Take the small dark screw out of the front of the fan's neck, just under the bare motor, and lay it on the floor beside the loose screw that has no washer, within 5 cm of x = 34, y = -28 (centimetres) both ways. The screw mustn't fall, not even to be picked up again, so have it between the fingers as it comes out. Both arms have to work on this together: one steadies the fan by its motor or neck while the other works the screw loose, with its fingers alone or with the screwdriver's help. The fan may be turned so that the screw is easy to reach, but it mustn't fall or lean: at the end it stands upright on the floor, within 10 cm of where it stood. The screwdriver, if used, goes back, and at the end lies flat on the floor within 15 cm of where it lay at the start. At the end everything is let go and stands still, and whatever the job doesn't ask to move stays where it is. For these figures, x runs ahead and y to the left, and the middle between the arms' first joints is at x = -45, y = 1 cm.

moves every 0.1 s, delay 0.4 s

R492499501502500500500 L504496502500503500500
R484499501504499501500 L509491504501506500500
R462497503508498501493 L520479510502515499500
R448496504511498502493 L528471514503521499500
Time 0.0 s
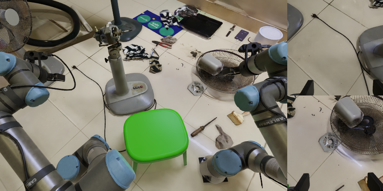C557 R607659385499588548600499504087 L385658379499587549600501501088

R432494506515497503486 L535463519504527499500
R430494506516497503492 L538461519504528499500
R426494506517497503486 L539459520504529498500
R426494506517497503492 L539459519504529498500
R426494506516497503486 L539460520504529498500
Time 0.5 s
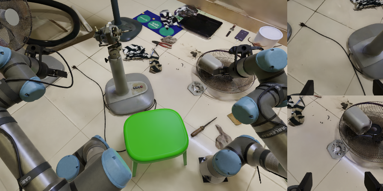C557 R593657386497582557600500506080 L393651382510586551598500481088

R426494506516497503492 L539459520504529499500
R425494506516497503486 L539459520504529499500
R425495505517497503492 L539459519504529499500
R425495505516497502485 L539460519504529498500
R426495505516497502492 L539460519504529498500
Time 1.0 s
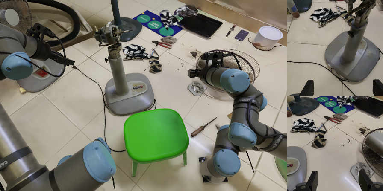C557 R560655389490564576599502511062 L411632391534582546580500440088

R426495506516497502485 L537465524504528499500
R426495506517497502493 L536470530504527499500
R425495506517497502486 L531484543503524499500
R426495505517497502493 L527494552503521499500
R426494505516497502486 L520503552502516499500
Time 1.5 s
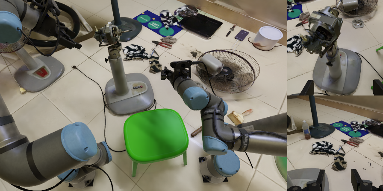C557 R525652392484541590599503517043 L429614399554579530545503411088

R426494505516497502492 L516504544502513499500
R432495510514497502486 L510504530501509499500
R440497515513497502492 L507502520501506500500
R458498522508498501493 L503501508
R470499525505499500500 L502500504
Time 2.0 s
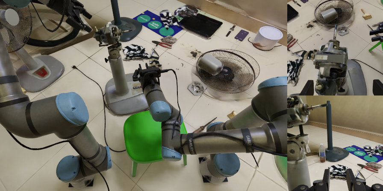C557 R492649395478516596598501522026 L441609419563577514513507401088

R486499522
R492500516
R498501508
R498501504
hold
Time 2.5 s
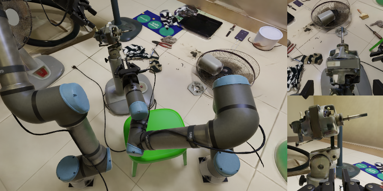C557 R470647403475501597597500525015 L444610426564577510506508401088

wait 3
R499500502 L501502500499500500500
R499500504 L503504500498500500500
R497499509 L507510500495500501500
R496499512500501500500 L511514500493500502500
R494499516 L514518500494500502500
R494500517 L515518500496500502500
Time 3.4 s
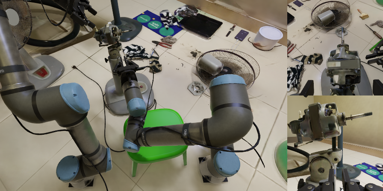C557 R469647406475500597597500525015 L444610426564577510506508400088

R495500518 L514518500
R495500517501500501500 L514516500
R496500514 L512514499
R497500511 L510511499
R499500507 L506506499
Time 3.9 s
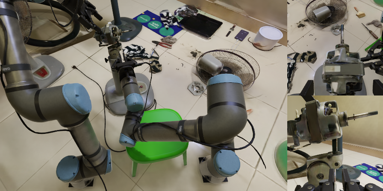C557 R466647413475500597597500525015 L450618426561579503506500400088

R499501505 L504504499
R499501502 L502501499
L502500499
L501499499500500499460
L501500499500500499460
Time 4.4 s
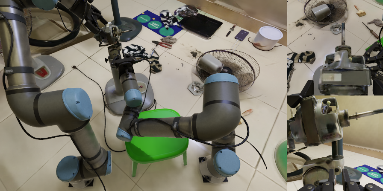C557 R465647418475499597597500525015 L453623427561579503506500400088

L500500499500500500460
L500500499500500500460
L499500499500500500460
L500500499500500500460
hold
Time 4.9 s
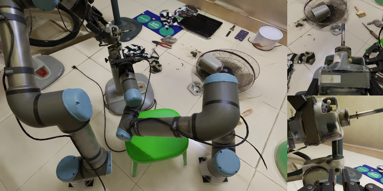C557 R465647418475499597597500525015 L454623426562579503506500400075

hold
hold
hold
R500499501
R499499502
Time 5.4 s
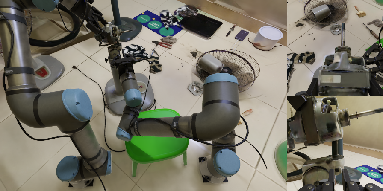C557 R465647418476499597597500524015 L454623426562579503506500400076

R499499503
R499500503
R499500503
R499500503
R500500503
R500500503
R500500503
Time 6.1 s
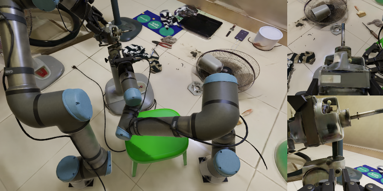C557 R465647419475499597597500525015 L454623426562579503506500400076

R500500503
R500500502
R500500502
R500500502
R500500502
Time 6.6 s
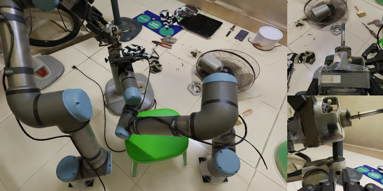C557 R464647420475499597597500525015 L454623426562579504506500400076

R500500502
R500500502
R500500502
R500500502
R500500502
R500500502
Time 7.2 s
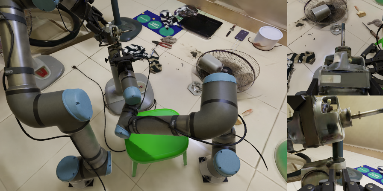C557 R464647421475499597597500525015 L454623426562579504506500400076

R500500502
R500500502
R500500500
hold
hold
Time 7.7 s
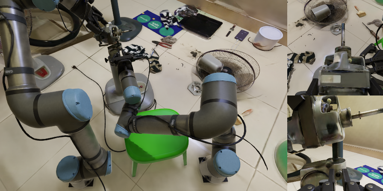C557 R464647421475499597597500525015 L454623426561579504506500400076

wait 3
R500500500500500500485
R500500500500500500485
R500500500500500500486
R500500500500500500494
R500500500500500500494
R500500500500500500494
hold
hold
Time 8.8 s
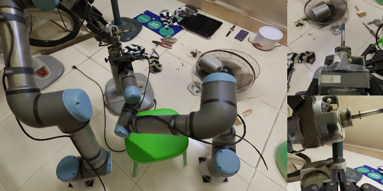C557 R464647421475499597597500525006 L454623426561579504506500400076

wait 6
R500500500502500491494
R500500500505500483494
R500500500509500466494
R500500500511500457494
R500500500514501447494
R500500501515501444494
R500500501515501442494
R500500501515501442494
R500500500514501445494
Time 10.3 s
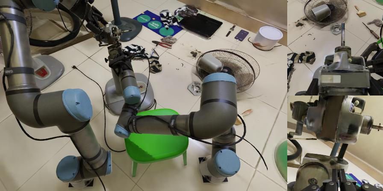C557 R464647421475499597587456522006 L454623426561579504506500400076

R500500500514500448494
R500500501511500458494
R500500501509500466494
R500500501505501480494
R501500501503501489494
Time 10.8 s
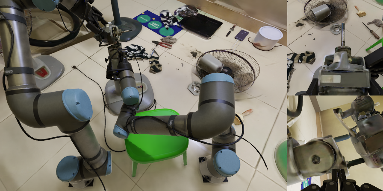C557 R464647421475499597510401502006 L454623426561579504506500400076

R501500500501500497494
R501500499
R502500497
R502500494
R503500490
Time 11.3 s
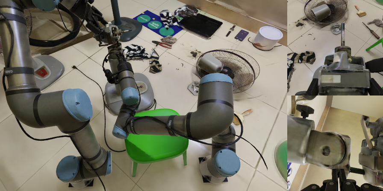C557 R464647421475499597478403494006 L454623426561579504506500400076

R504500487
R504500486
R504498486
R503498489
R503499491
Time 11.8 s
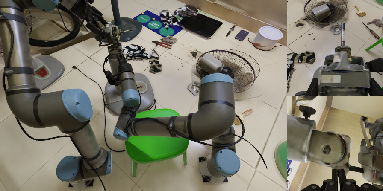C557 R465647418475499597477403493006 L454623426561579504506500400076

R502499496
R501499498
hold
hold
hold
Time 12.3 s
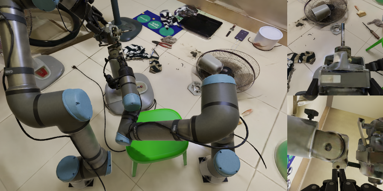C557 R466647413475499597477403493006 L454623426561579504506500400076

hold
R509500501499502502494 L500500499500500500514
R517501502497503504494 L500500499500500500512
R538505504493506510494 L498497499500500500512
R552508506491508515494 L495493500500500499510
R567510508488511520494 L489485500502500499500
R570511509488512521494 L484480501503500499500
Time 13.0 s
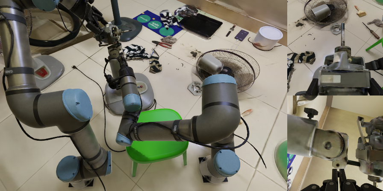C557 R467647413476500597479402494006 L454623426561579504506500400077

R569517514487512522494 L480477496505500499500
R564523518487512521494 L479477492505500498500
R556533526487512520494 L481480485507500497500
R551539531488512520494 L483481481508500497500
R545546537488512520494 L486486481508500497500
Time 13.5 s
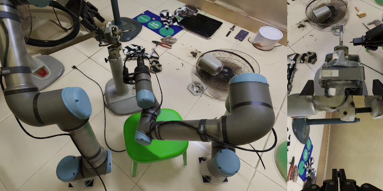C557 R493651416489511599505401511006 L450617426562578505506502400087

R543547539488511520494 L488489484506500498500
R542549540487511519494 L492493490504500499500
R543550540488511519494 L495495493503500499500
R542550539487511520494 L498498498
R542549539488511520494
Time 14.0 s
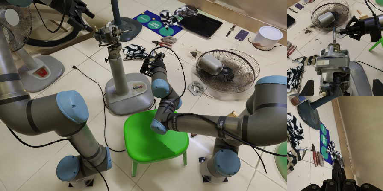C557 R517667429501528596541412526006 L442609419565575513506512401087

R542548539488511520494
R542548539488512519494
R542548540487512520494
R542549539487511520494
R541550538488511519494
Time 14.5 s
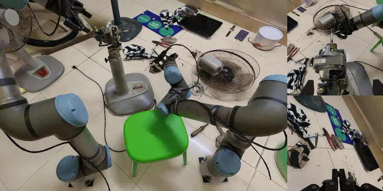C557 R537688447505548588570436531006 L440608416566574516506515401087

R540549538488511519494
R535550534489510517494
R531551530490508515494
R521553522493506511494
R517553519495505509494
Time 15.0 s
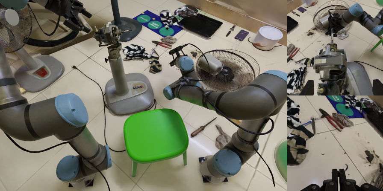C557 R556710464502565576591467526006 L440608416566573516506516401087

R512554514496504507494
R512553513496504506494
R510548511496504506494
R509542510496503505494
R507533508497502504494
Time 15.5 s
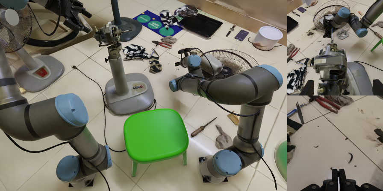C557 R567735476495573568598490517006 L440608416566573516506516401087

R506528506498502503494
R504519504
R503514503499501501494
R501507501
R501505500
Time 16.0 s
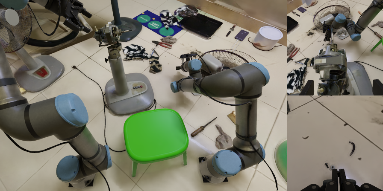C557 R571752481493576564599499513006 L440608416566573516506516401087

R501503499
R501503500
R501503500
R500502500
hold
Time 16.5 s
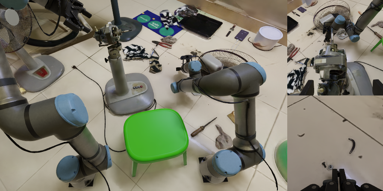C557 R571755481492576564599500512006 L440608416566573516506516401087

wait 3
R499501499
R498501499
R497501499
R498501499
R498501499
R498501499
R497501499
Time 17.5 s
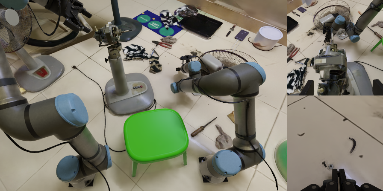C557 R571755481493577564599500512006 L440608416566573516506516401087

R497501499
hold
R499501499
R498501499
R498501499
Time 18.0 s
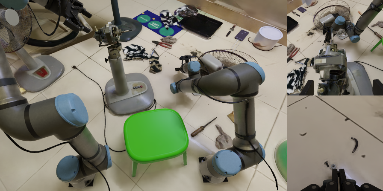C557 R570756481493577564599500512006 L440608416566573516506516401087

R497500499
R498500499
R497501499
R498501500
R498500500
R498500500
